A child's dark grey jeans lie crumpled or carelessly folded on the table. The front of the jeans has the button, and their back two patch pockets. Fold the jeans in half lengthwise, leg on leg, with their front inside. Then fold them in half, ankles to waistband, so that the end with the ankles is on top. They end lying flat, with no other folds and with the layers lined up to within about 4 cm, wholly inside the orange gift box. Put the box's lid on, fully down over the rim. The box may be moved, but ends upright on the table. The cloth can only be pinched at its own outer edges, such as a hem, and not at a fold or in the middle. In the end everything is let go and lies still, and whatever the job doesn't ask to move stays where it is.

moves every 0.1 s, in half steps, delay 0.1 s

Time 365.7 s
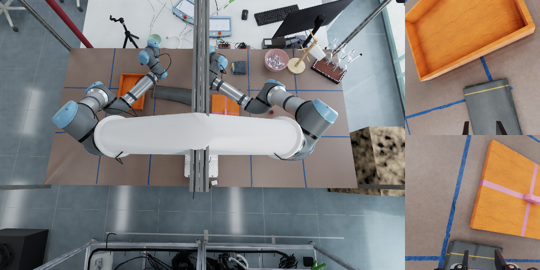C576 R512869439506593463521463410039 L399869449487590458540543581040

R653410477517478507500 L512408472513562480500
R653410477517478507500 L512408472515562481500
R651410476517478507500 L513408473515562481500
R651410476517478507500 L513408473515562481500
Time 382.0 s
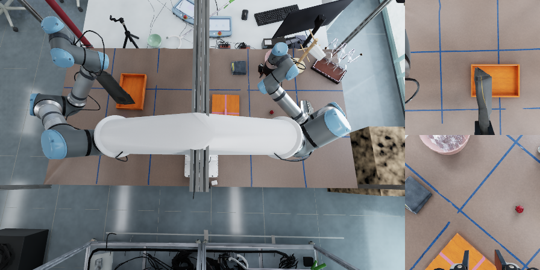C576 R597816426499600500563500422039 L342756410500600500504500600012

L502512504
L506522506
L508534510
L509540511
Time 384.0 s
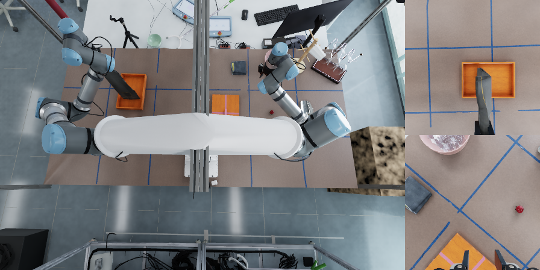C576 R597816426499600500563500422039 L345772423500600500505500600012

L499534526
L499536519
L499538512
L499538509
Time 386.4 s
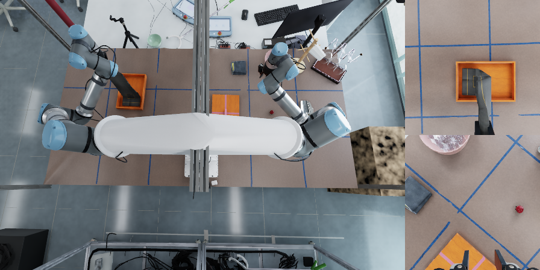C576 R597816426499600500563500422039 L345787428500600500505500600012

L497510501
L498510499
L498510499
L498508499
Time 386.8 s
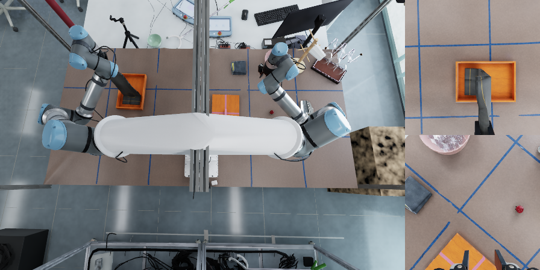C576 R597816426499600500563500422039 L345788428500600500505500600012

L498504499
L499502502
L499502502
hold
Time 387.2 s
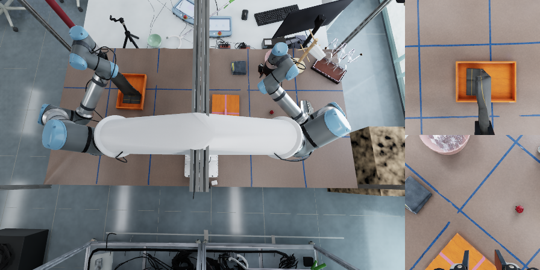C576 R597816426499600500563500422039 L345789428500600500505500600012

hold
hold
L499506512
L500526546
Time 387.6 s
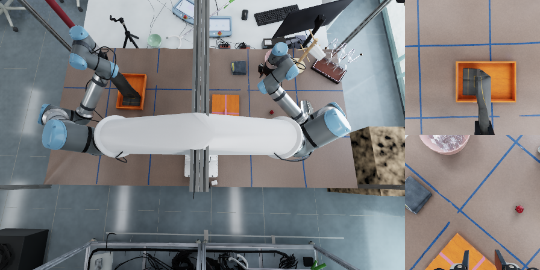C576 R597816426499600500563500422039 L345789429500600500505500600012

L503554593
L504588645
L506624685
L507654705
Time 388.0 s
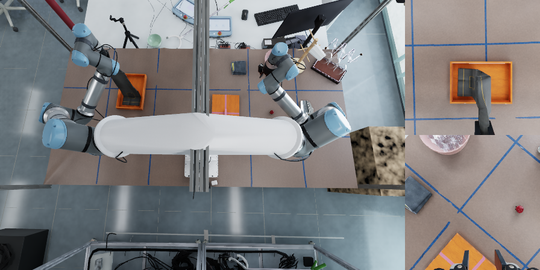C576 R597816426499600500563500422039 L345795438500600500504500600012

L507626661
L507638654
L509640638
L509638624
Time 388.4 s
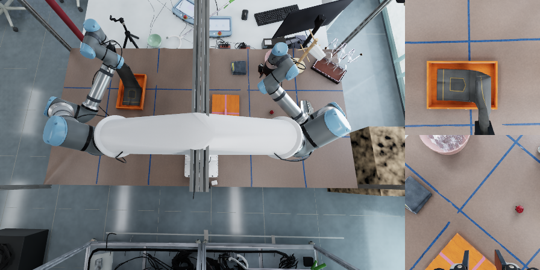C576 R597816426499600500563500422039 L345812460500600500504500600012

L508616599
L507580565
L505548539
L506524521
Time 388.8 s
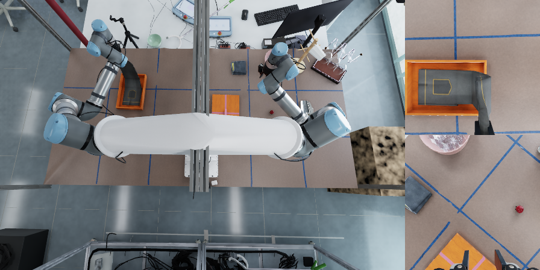C576 R597816426499600500563500422039 L346826472500600500504500600012

L505510511
L504504505
L503500502
hold
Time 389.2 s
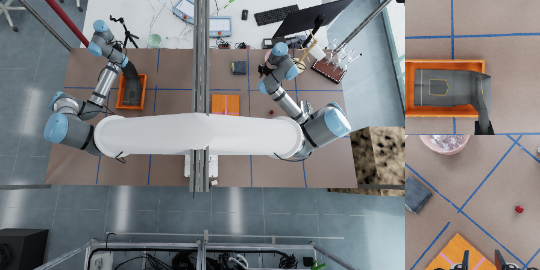C576 R597816426499600500563500422039 L346828474500600500504500600012

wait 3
L499512480
L493544431
L490578364
L487600301
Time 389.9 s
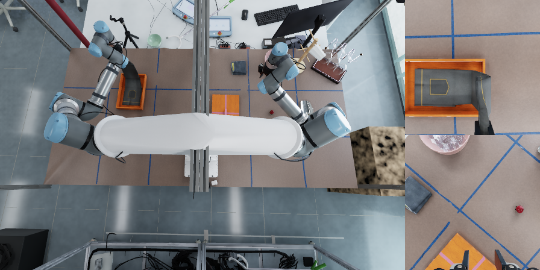C576 R597816426499600500563500422039 L347830471500600500505500600012

L489598271
L492576293
L494550347
L497526404
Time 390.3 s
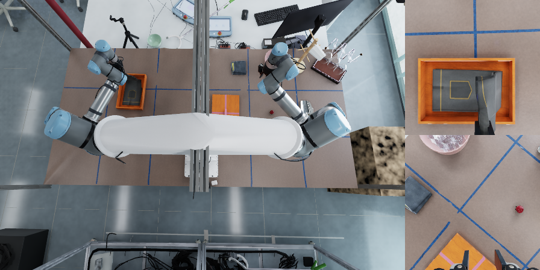C576 R597816426499600500563500422039 L345841447500600500505500600012

L497514447
L498506474
L499504487
L497502493
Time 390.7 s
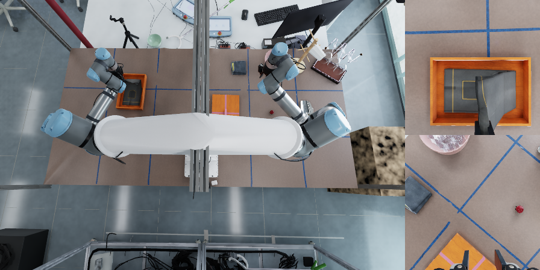C576 R597816426499600500563500422039 L345844439500600500505500600012

L498502496
hold
hold
hold
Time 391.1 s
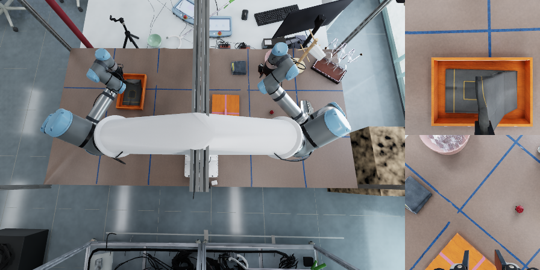C576 R597816426499600500563500422039 L345844438500600500504500600012

hold
hold
L501512498
L501544488
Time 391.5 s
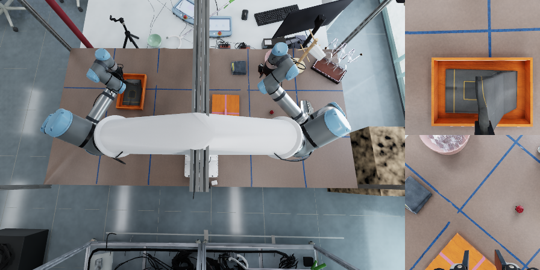C576 R597816426499600500563500422039 L345844438500600500504500600012

L502592472
L501642448499500502490
L499684422
L497708400
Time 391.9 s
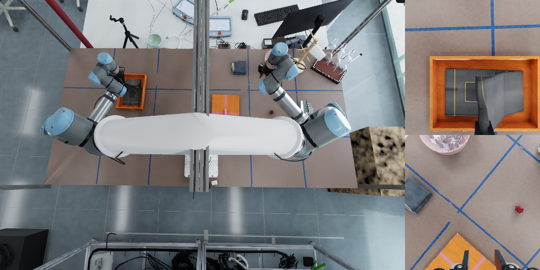C576 R597816426499600500563500422039 L345853435499600500505500600012

L495712381
L492698372
L490670378501500498490
L490626400
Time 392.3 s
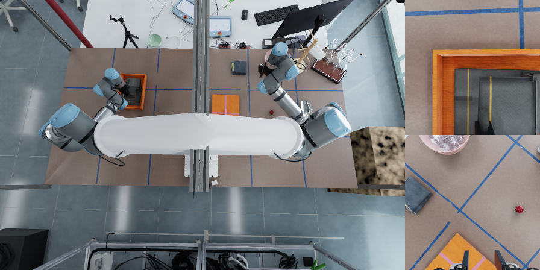C576 R597816426499600500563500422039 L345878423499600500505500600012

L491582431
L493548457
L496524478
L498512489
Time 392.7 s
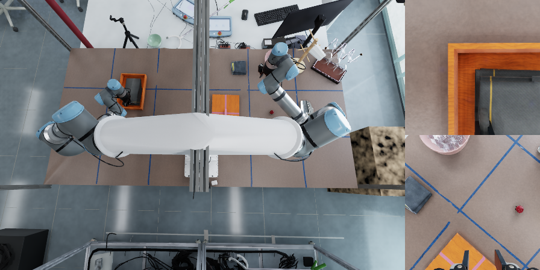C576 R597816426499600500563500422039 L344890413500600500505500600012

L497506493
L498504496
hold
hold
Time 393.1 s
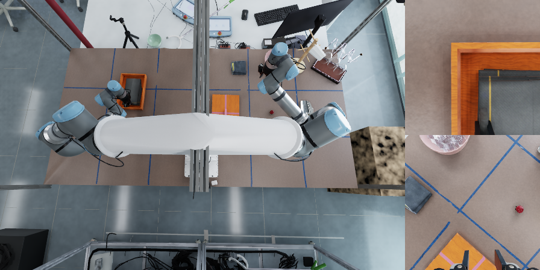C576 R597816426499600500563500422039 L344891412500600500505500600012

hold
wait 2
L501498503500498500517
L501498503500498500517
L501498503500498500517
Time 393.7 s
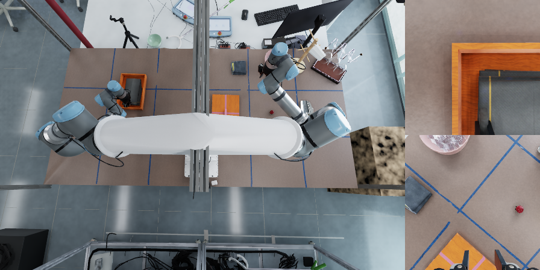C576 R597816426499600500563500422039 L344891412500600500505500600012

L501498503500500500517
L501498503500500500512
hold
hold
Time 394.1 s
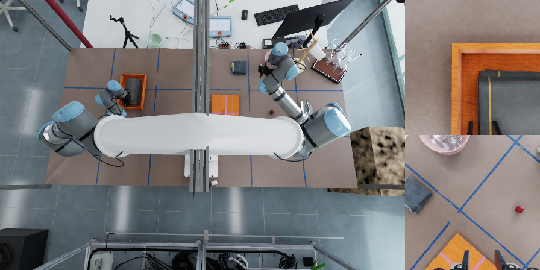C576 R597816426499600500563500422039 L344891412500600500504500600029

hold
hold
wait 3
L500464500500506500500
L501428503500512500500
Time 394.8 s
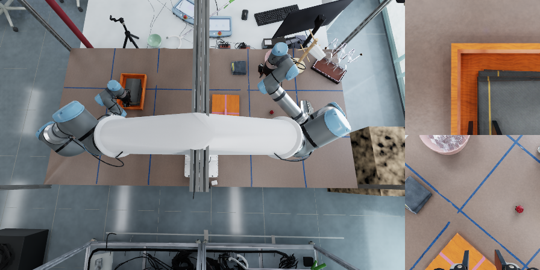C576 R597816426499600500563500422039 L344891412500600500504500600029

L503412507500528500500
L504410512500540500500
L504420515498552499516
L505428518498558499516
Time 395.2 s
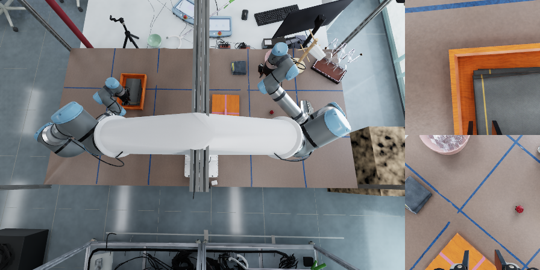C576 R597816426499600500563500422039 L344882413499600500514500599029

L506436521498562499516
L509440523501564498516
L508444524501566498506
L508446524501566498500
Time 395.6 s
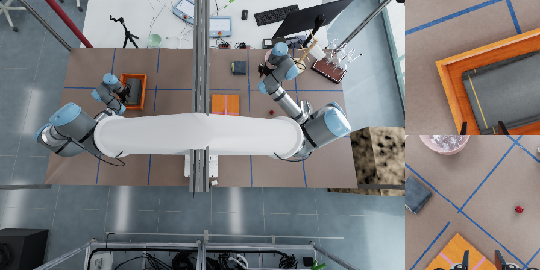C576 R597816426499600500563500422039 L345874415500600500538500592045

L508448524500566500500
L507450522500566500500
L507450522500566500500
L507450522500566500500
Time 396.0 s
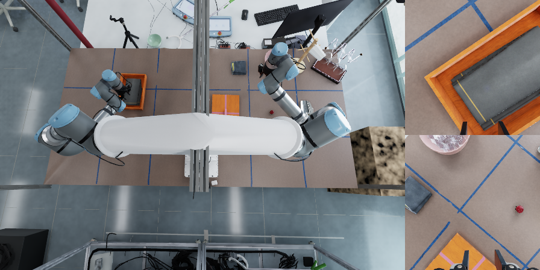C576 R597816426499600500563500422039 L345868418500600500562500578044

L507450522500564500500
L506450523500564500500
L508450524500564500500
L508450524500566500500
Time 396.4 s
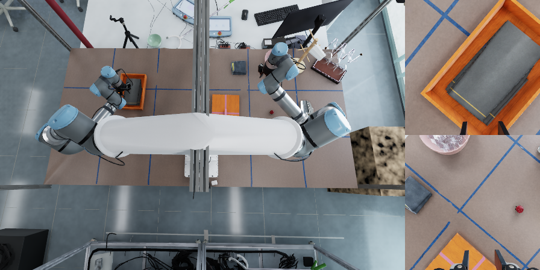C576 R597816426499600500563500422039 L346862421500600500583500556044

L509450523500566500500
L509450523501566498500
L507450522501566498500
L507450522501566498500
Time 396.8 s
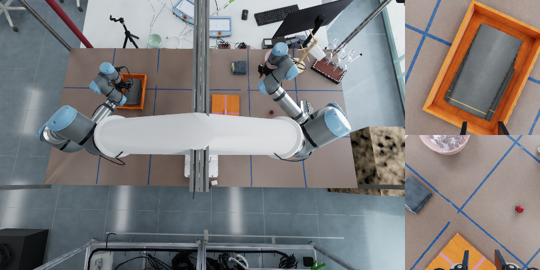C576 R597816426499600500563500422039 L347856424500600500595500531044

L506450523500566500500
L506450523500566500500
L505462518500550500500
L504474512500534500500
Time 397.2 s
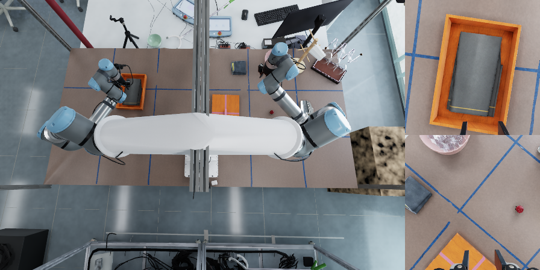C576 R597816426499600500563500422039 L347851426500600500600500508044

L504484508500518500500
L502490504500510500500
L503494502
hold
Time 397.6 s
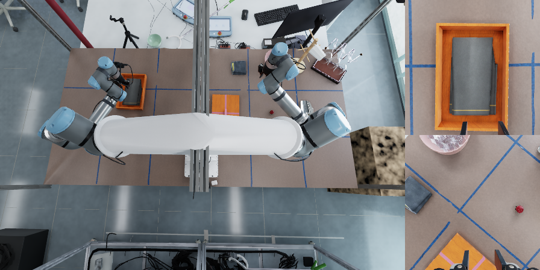C576 R597816426499600500563500422039 L348848427500600500600500496044

hold
hold
hold
hold
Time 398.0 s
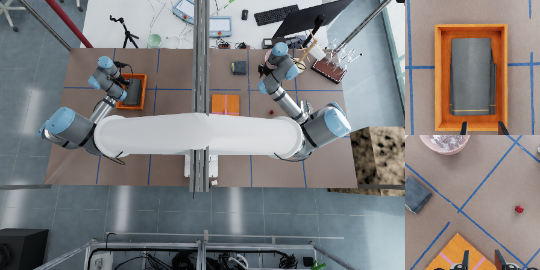C576 R597816426499600500563500422039 L348848428500600500600500495044

L508506503
L534518518499498502500
L574538537499500504500
L629562560497502508500
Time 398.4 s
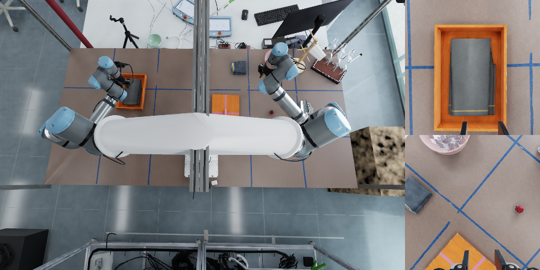C576 R597816426499600500563500422039 L350849429500600500600500496044

L691584575496502509500
L759604580498504511500
L720586560497502508500
L771596549499502509500
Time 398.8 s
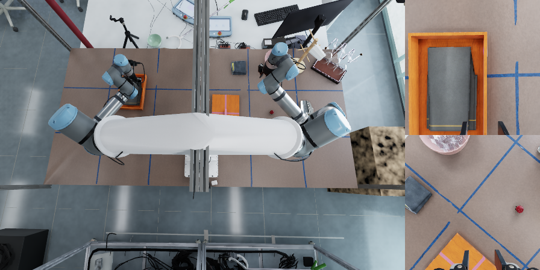C576 R597816426499600500563500422039 L369857437496600499600503495044

L705572529498502506500
L771582516500502507500
L711562504
L788574486
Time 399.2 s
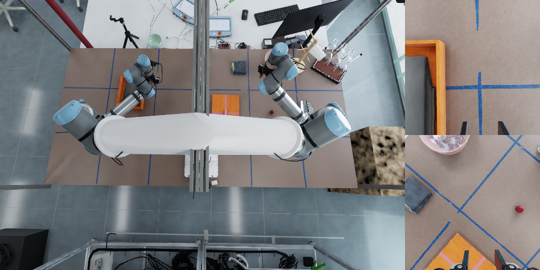C576 R597816426499600500563500422039 L398867442494600498600506495044

L729556482
L807564455502502501500
L740548458
L815548422
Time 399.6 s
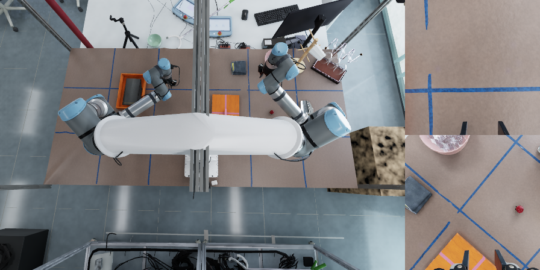C576 R597816426499600500563500422039 L429874440492600499600508494044

L745534433
L815530393501502498500
L742520412
L800510371501500496500
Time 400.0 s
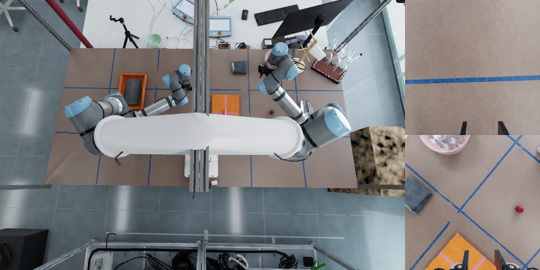C576 R597816426499600500563500422039 L463879432493600500600507494044

L729504396
L777492356502500494500
L709490385
L744478351500498493500
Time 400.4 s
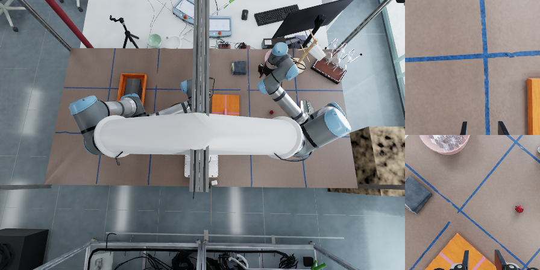C576 R597816426499600500563500422039 L494879418494600500600506494044

L683480384
L707468360499498494500
L707458350499498494500
L664464377
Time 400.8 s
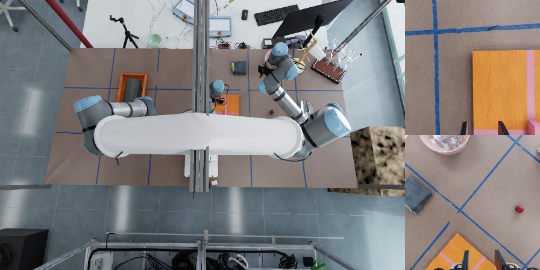C576 R597816426499600500563500422039 L523876401497600500600503495044

L648462383499498494500
L612470409
L577478436
L548486457
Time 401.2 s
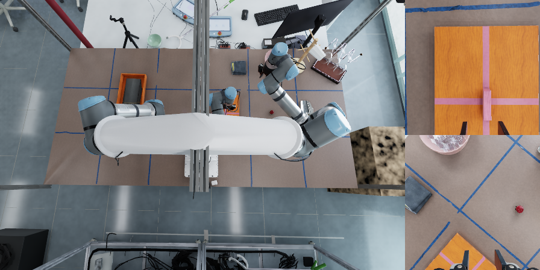C576 R597816426499600500563500422039 L540872388500600500600500496044

L526494476
L513498487
L506500492
L503502495
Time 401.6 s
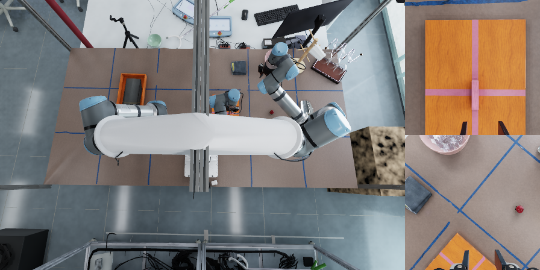C576 R597816426499600500563500422039 L543871385500600500600500496044

L501502496
hold
hold
hold
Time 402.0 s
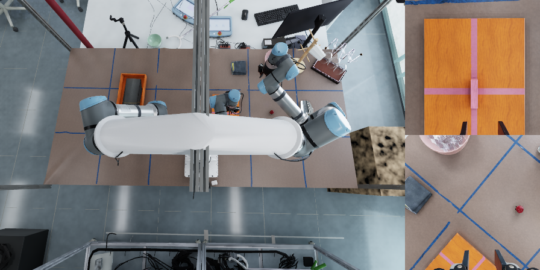C576 R597816426499600500563500422039 L543871385500600500600500496044

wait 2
L498526511
L491582528
L482638545
L474652550
L474622543
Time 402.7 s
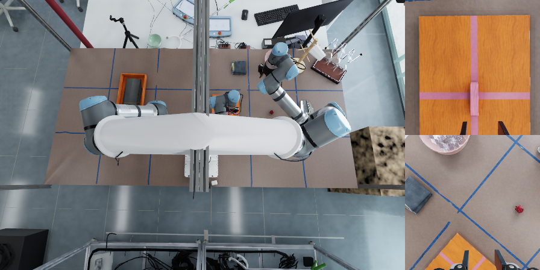C576 R597816426499600500563500422039 L543878387500600500600500495044

L480582530
L486546517
L491524511
L494512508
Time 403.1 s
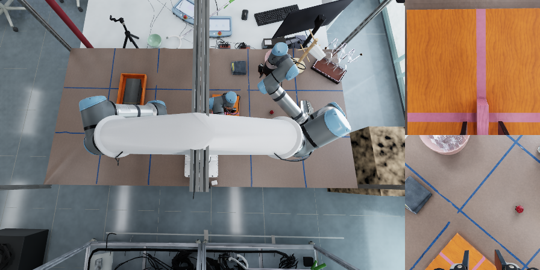C576 R597816426499600500563500422039 L541890390500600500600500495044

L496506507
L497504505
L498500503
hold
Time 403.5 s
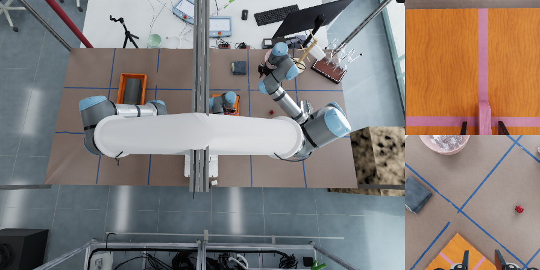C576 R597816426499600500563500422039 L540891391500600500600500496044

hold
hold
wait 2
L501498498500500500460
L501500498500500500460
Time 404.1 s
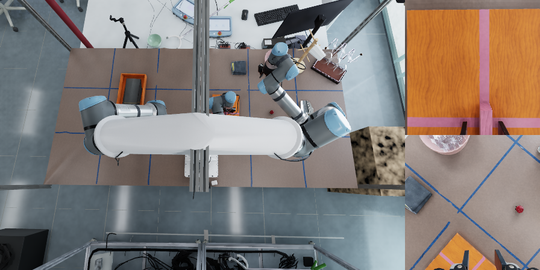C576 R597816426499600500563500422039 L540891391500600500600500496044

L501500498500500500460
hold
L501500498500500500467
L501500498500500500481
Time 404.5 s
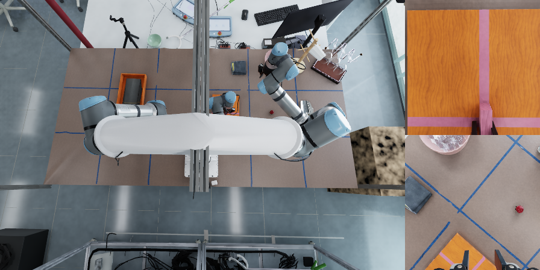C576 R597816426499600500563500422039 L540891391500600500600500496017

L501500498500500500485
L501500498500500500485
L501500498500500500485
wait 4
L494460501
L487420501
L458392508
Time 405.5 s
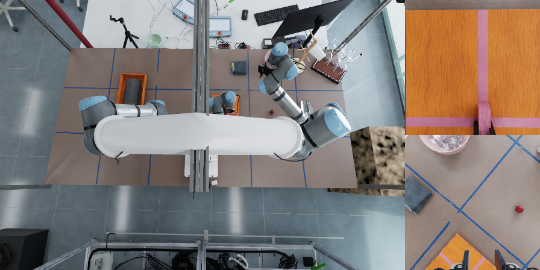C576 R597816426499600500563500422039 L540890391500600500600500496015

L426378518
L400378524
L380380525
L370384526
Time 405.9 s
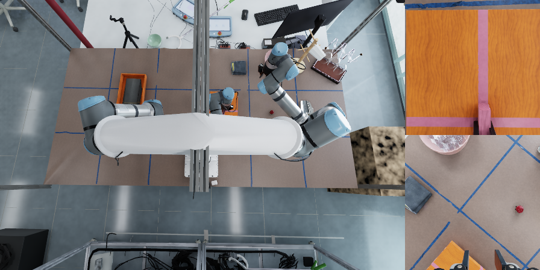C576 R597816426499600500563500422039 L533876392500600500600500496015

L364386527
L361390527
L358392528
L358392528
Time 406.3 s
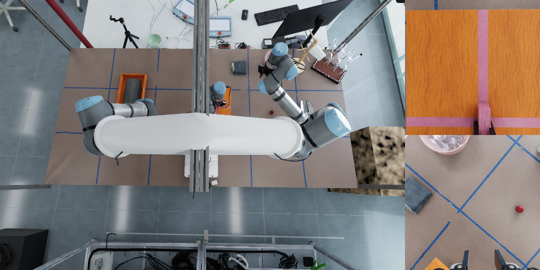C576 R597816426499600500563500422039 L516861395500600500600500496015

L356392529
L356392529
L356392529
L357392527
